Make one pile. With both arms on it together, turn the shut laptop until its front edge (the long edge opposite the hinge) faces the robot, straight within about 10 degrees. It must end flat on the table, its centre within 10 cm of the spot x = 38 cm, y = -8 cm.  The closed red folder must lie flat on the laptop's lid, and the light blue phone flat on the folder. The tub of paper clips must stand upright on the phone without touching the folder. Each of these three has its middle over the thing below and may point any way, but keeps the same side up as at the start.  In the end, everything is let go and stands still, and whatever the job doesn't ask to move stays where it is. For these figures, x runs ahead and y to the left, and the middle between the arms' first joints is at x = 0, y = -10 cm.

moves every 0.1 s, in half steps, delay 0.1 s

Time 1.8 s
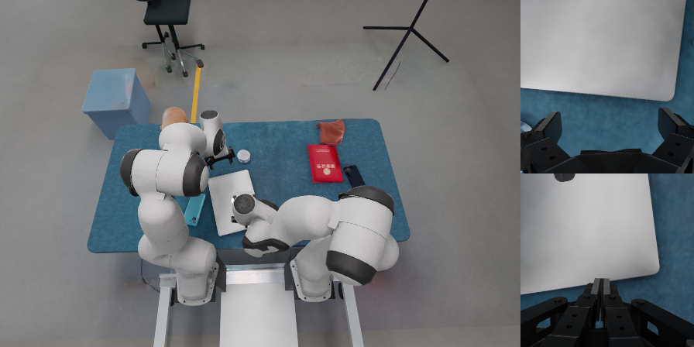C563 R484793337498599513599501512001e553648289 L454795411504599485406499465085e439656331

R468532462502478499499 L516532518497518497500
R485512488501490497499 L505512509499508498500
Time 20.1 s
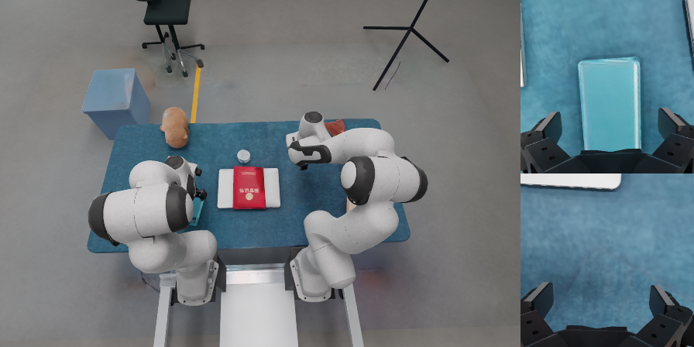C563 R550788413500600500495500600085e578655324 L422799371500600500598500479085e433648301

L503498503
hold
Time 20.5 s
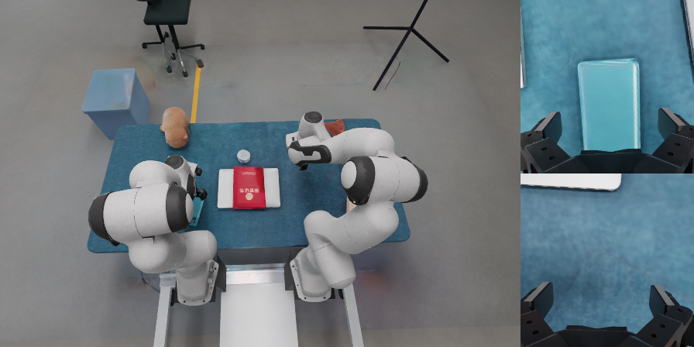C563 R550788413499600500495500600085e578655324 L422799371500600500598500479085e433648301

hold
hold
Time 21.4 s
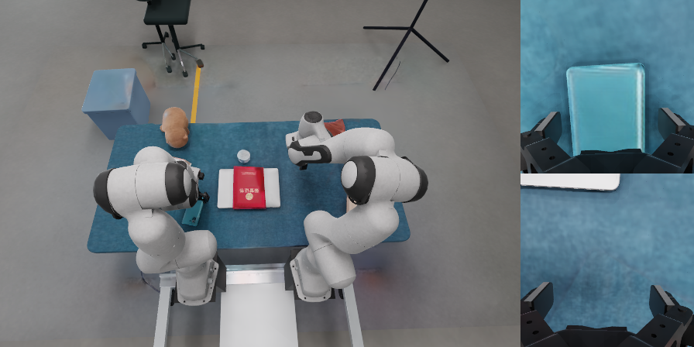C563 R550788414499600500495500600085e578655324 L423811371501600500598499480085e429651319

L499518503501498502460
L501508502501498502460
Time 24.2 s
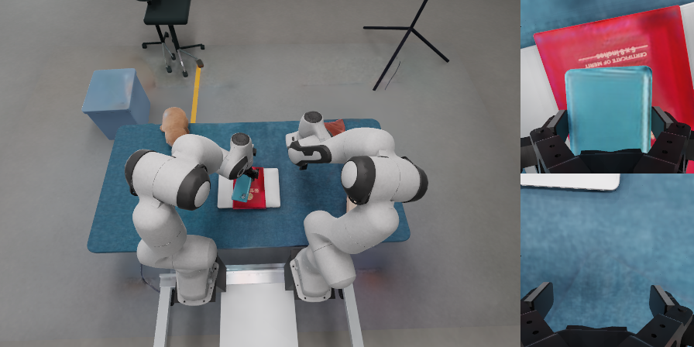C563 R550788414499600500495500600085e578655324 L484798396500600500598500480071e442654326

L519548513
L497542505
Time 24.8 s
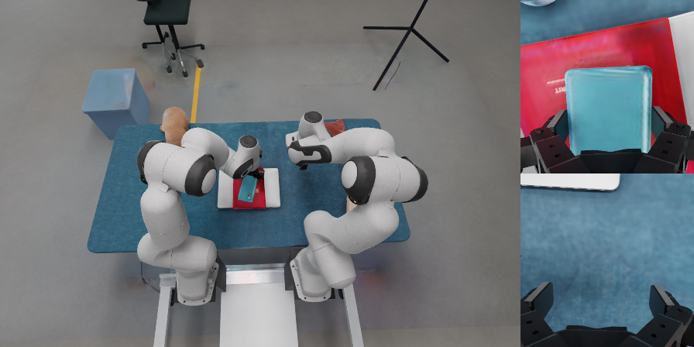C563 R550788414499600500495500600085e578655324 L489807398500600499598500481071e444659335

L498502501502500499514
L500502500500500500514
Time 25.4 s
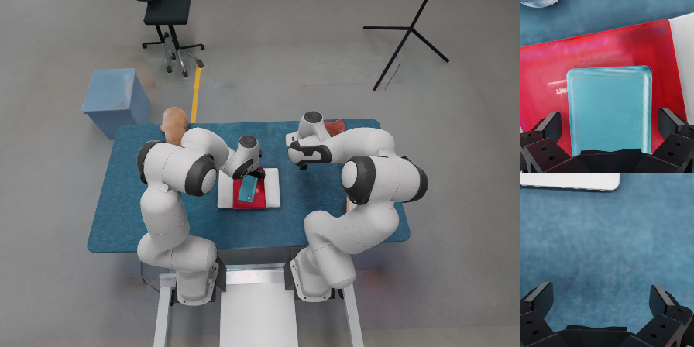C563 R550788414499600500495500600085e578655324 L488807398500600500598500481085e444659335

L499476498
L500448500
L492428521498496501500
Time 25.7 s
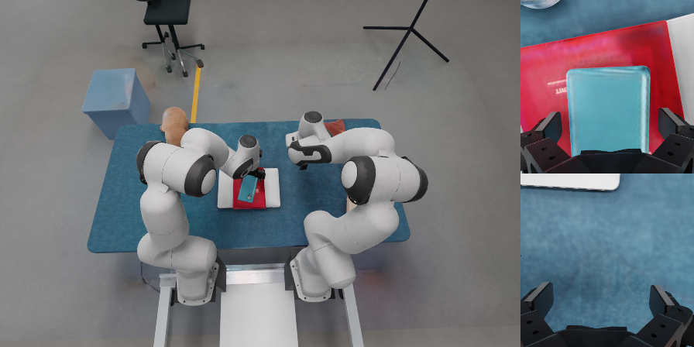C563 R550788414499600500495500600085e578655324 L489806398500600500598500481085e444659335

L485428545498494501500
L477464590497490499500
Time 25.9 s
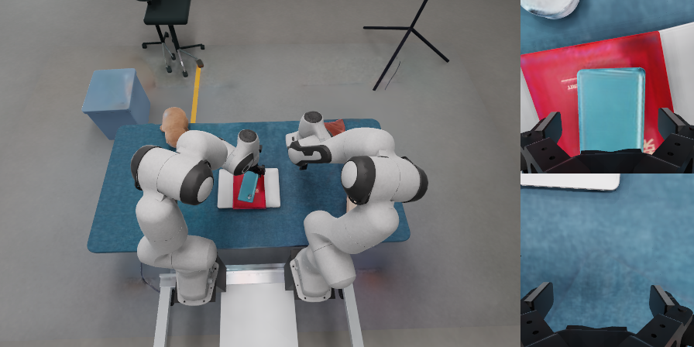C563 R550788414499600500495500600085e578655324 L488798400500600501598500482085e443656329

L471490615497484499500
L471518623498484501500
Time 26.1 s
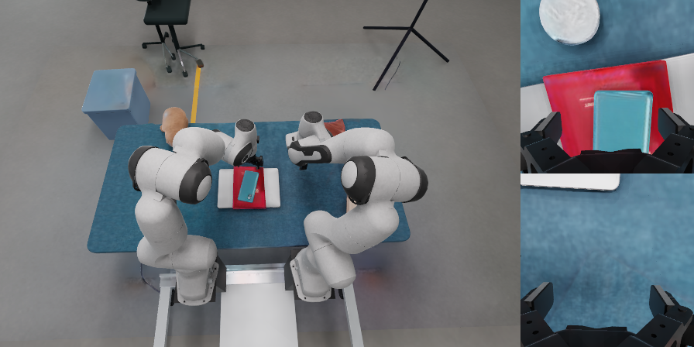C563 R550788414499600500495500600085e578655324 L485792411500600500599500488085e441657331

L476524618498486501500
L486520585500490500500
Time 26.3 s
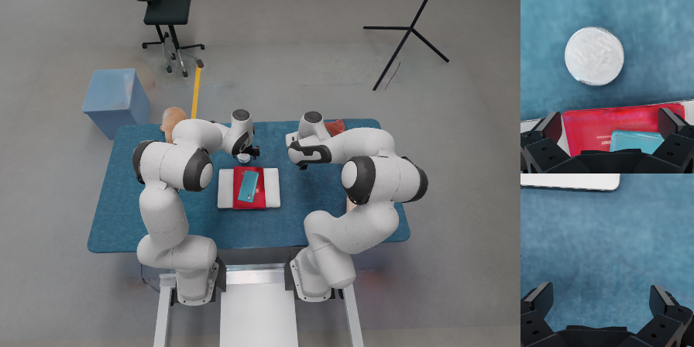C563 R550788414499600500495500600085e578655324 L482795424501600500600499494085e441661339

L488514561500492500500
L495506525
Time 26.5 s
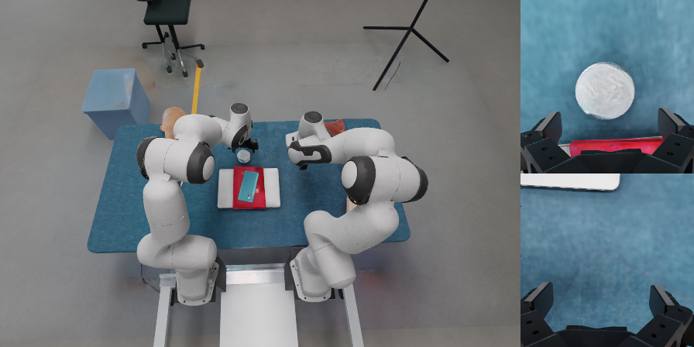C563 R550788414499600500495500600085e578655324 L480797432501600500600499497085e440665345

L500500506
hold
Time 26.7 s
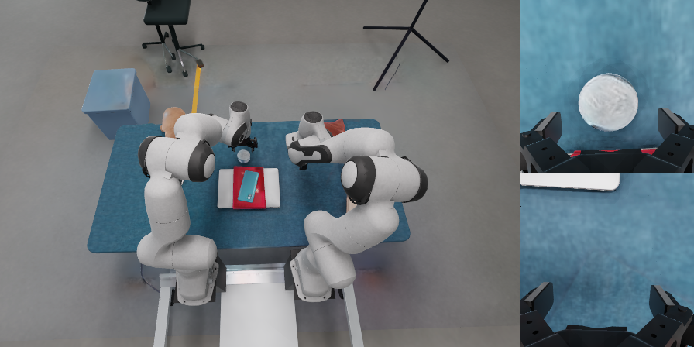C563 R550788414499600500495500600085e578655324 L480797434501600500600499498085e441667347

hold
hold
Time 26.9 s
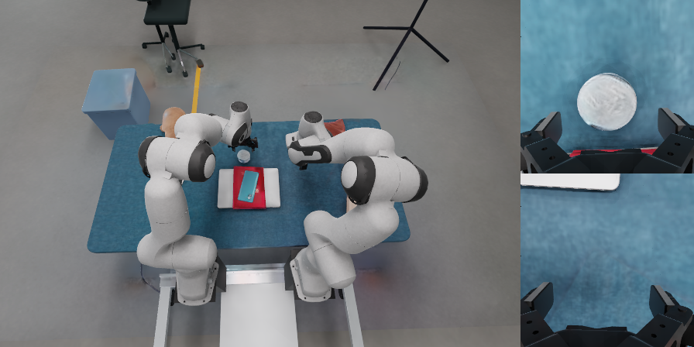C563 R550788414499600500495500600085e578655324 L480797434501600500600499498085e441667347

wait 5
L498526501
L497552499499500503500
L501568502
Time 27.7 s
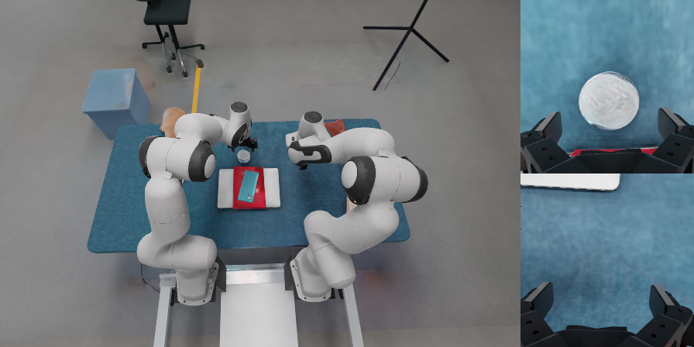C563 R550788414499600500495500600085e578655324 L479800434500600500600500498085e441667348

L504560505
L501536508
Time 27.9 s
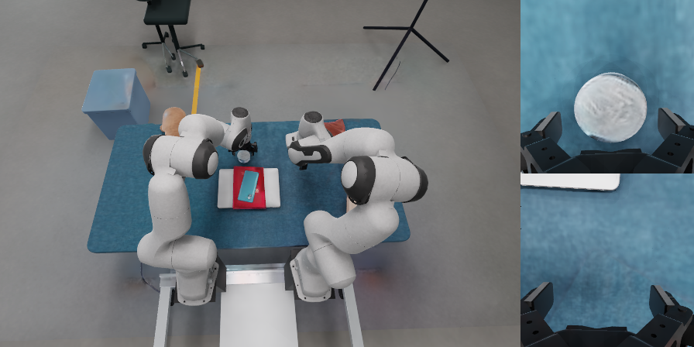C563 R550788414499600500495500600085e578655324 L479806433499600499600501498085e442670351

L497528505
L501516504502500499460
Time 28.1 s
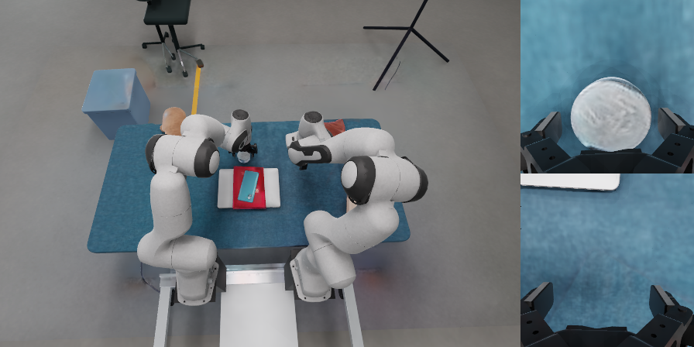C563 R550788414499600500495500600085e578655324 L479810434499600499600501498085e443673353

L503508503502500499460
L503502501500500500460
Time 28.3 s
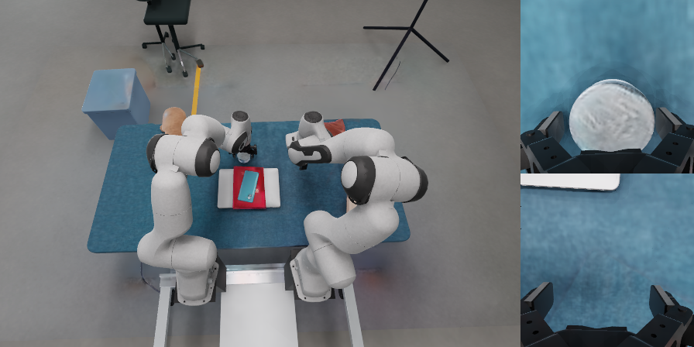C563 R550788414499600500495500600085e578655324 L479812434500600500600500498076e443673354

L501502502500500500460
L500502500500500500460
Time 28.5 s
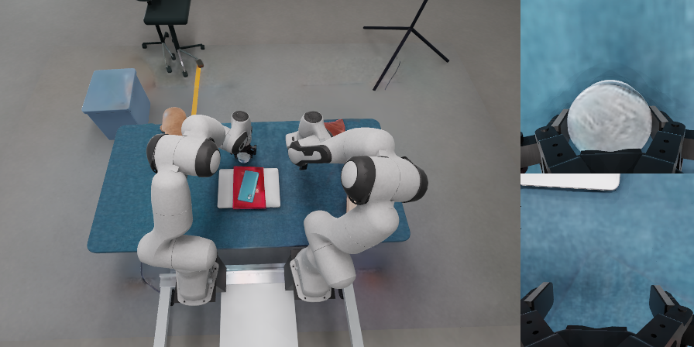C563 R550788414499600500495500600085e578655324 L479812434500600500600500498065e443673354

L501502502500500500460
L501484502500500500460
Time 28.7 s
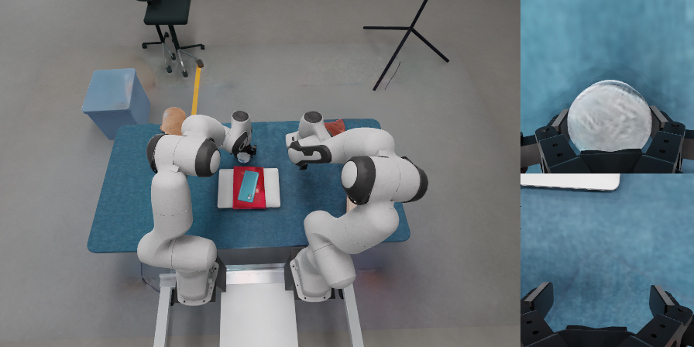C563 R550788414499600500495500600085e578655324 L479812434500600500600500498065e443673354

L501466502
L500440500
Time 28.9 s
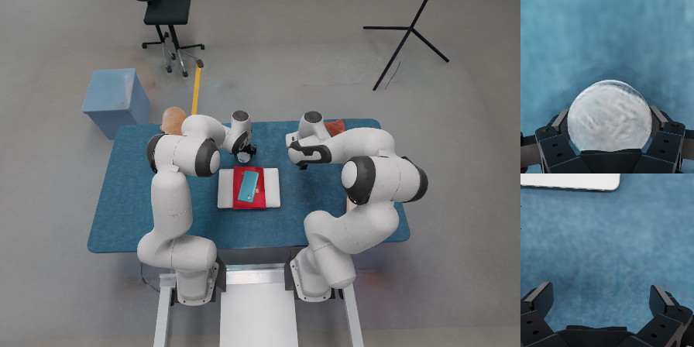C563 R550788414499600500495500600085e578655324 L479812434500600500600500498065e443673354

L501428497
L499442496
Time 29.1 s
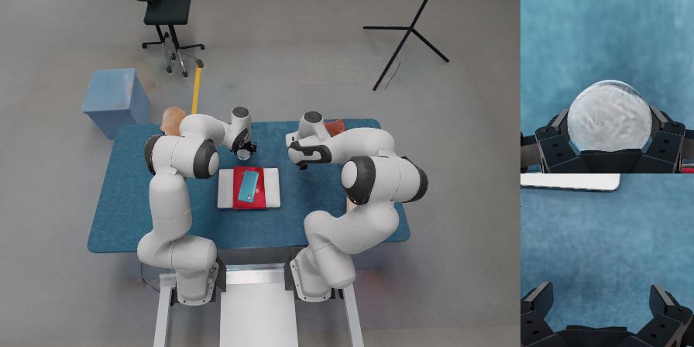C563 R550788414499600500495500600085e578655324 L479804435499600500600501498065e442670350

L499458496
L501484497
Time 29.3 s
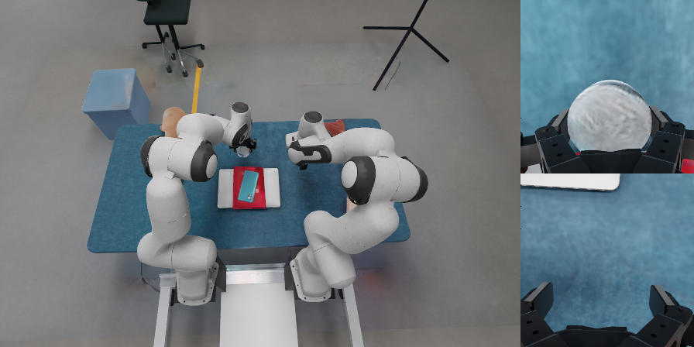C563 R550788414499600500495500600085e578655324 L479798435499600500600501498065e442667347

L501496497
hold
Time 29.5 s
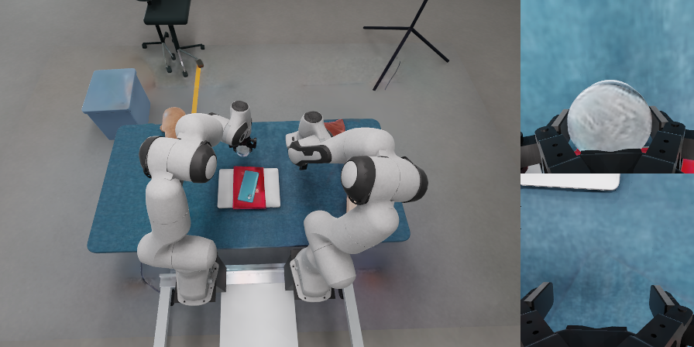C563 R550788414499600500495500600085e578655324 L479797434499600500600501498065e442666346

hold
hold
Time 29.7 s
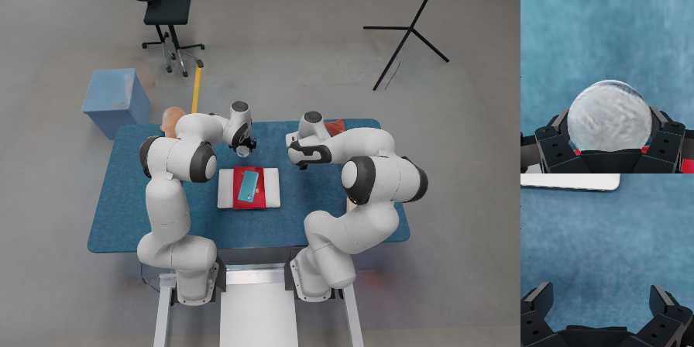C563 R550788414499600500495500600085e578655324 L479797434499600500600501498065e442666346

hold
L506494475
L510492448
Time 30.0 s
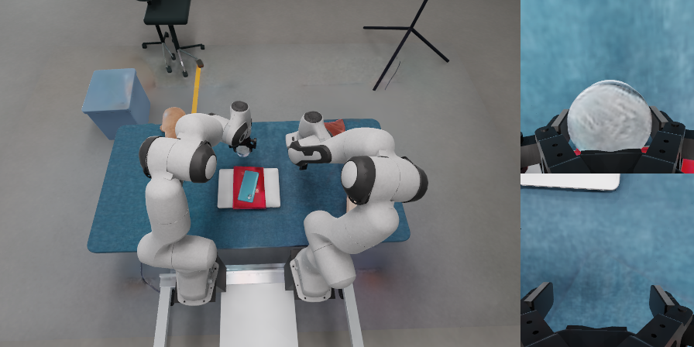C563 R550788414499600500495500600085e578655324 L479797434499600500600501498065e442666345

L516484402
L517482381
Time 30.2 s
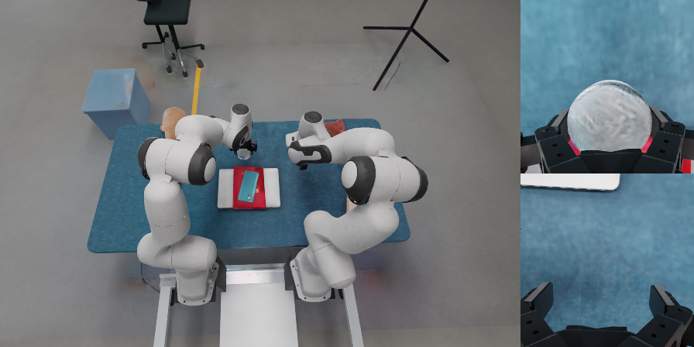C563 R550788414499600500495500600085e578655324 L480796430500600499600500498065e442664344

L521486365
L519492367
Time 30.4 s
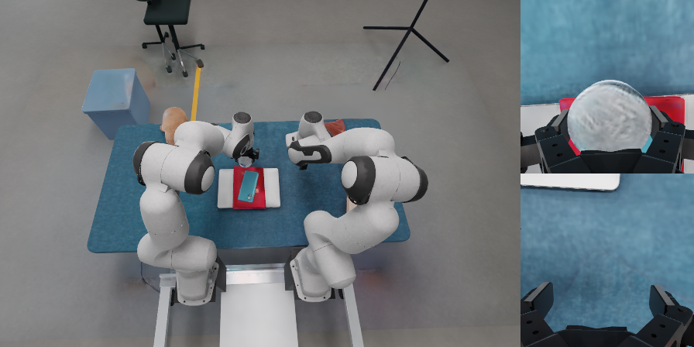C563 R550788414499600500495500600085e578655324 L483794414499600499600501498065e442658333

L518504382
L516510396
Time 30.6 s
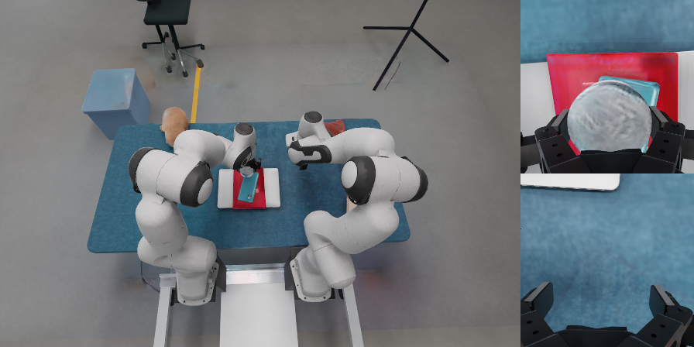C563 R550788414499600500495500600085e578655324 L485794401499600499600501498065e443654325

L510532440
L504546473
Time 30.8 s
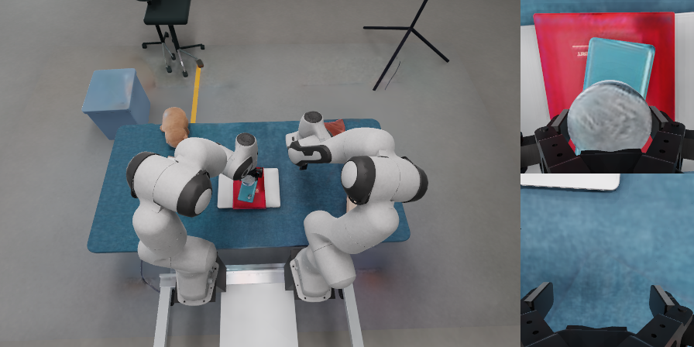C563 R550788414499600500495500600085e578655324 L487795391499600500600500498065e443653321

L499544503
L499530504
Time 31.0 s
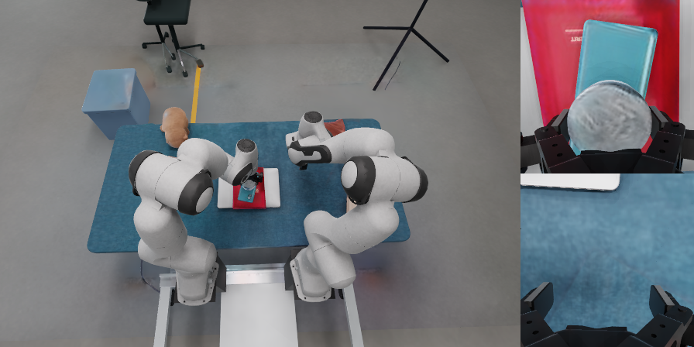C563 R550788414499600500495500600085e578655324 L487799389500600500600500498065e444653322

L501506502
hold
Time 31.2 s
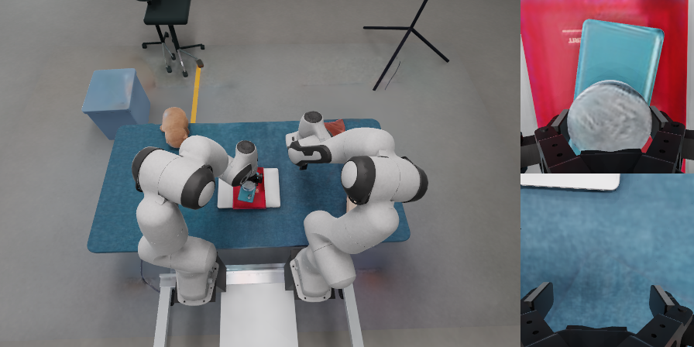C563 R550788414499600500495500600085e578655324 L487803389500600499600500498065e444655326

L500500500500500500520
L500500500500500500520
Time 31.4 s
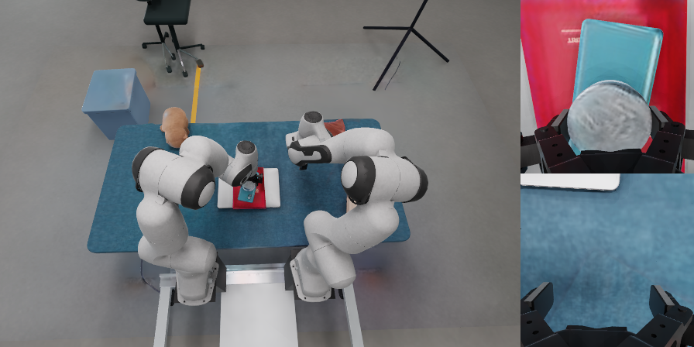C563 R550788414499600500495500600085e578655324 L487803389500600500600500498065e444655326

L500500500500500500520
L500500500500500500513
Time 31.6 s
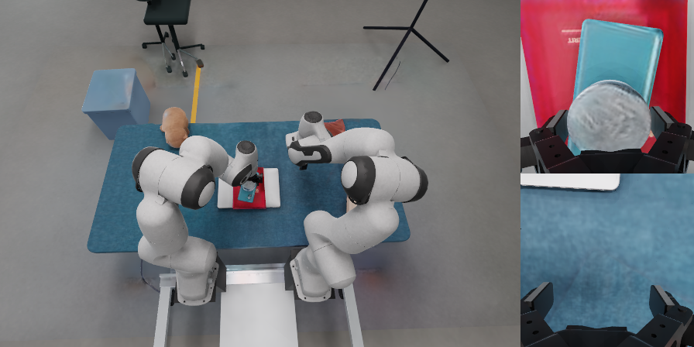C563 R550788414499600500495500600085e578655324 L487803389500600500600500498076e444655326

L500500500500500500505
hold
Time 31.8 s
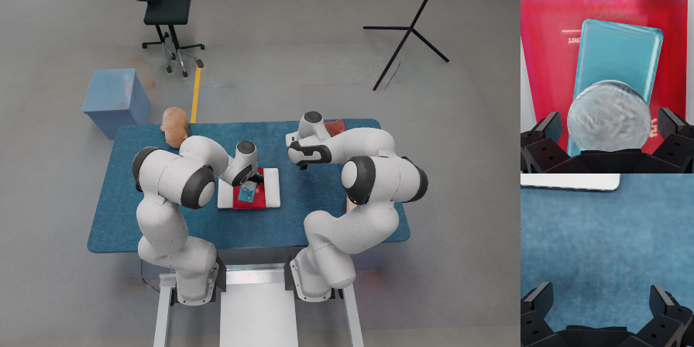C563 R550788414499600500495500600085e578655324 L487803389500600500600500498085e444655326

hold
L500476500
L500450500
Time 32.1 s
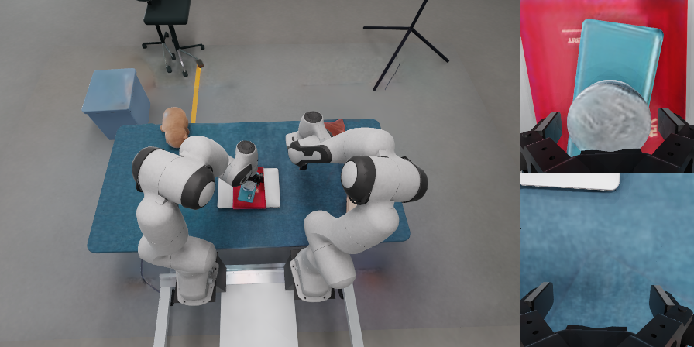C563 R550788414499600500495500600085e578655324 L487802389500600500600500498085e444654325

L498420494
L498410488
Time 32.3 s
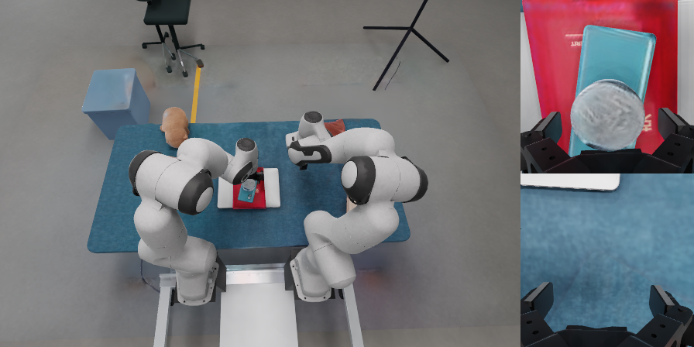C563 R550788414499600500495500600085e578655324 L487798390500600500600500498085e444653322

L496406476
L498402467
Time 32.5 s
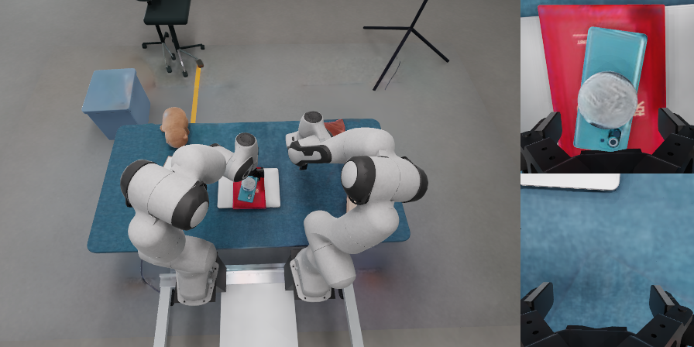C563 R550788414499600500495500600085e578655324 L487786389500600500600500498085e442650310

L498422467
L498444475
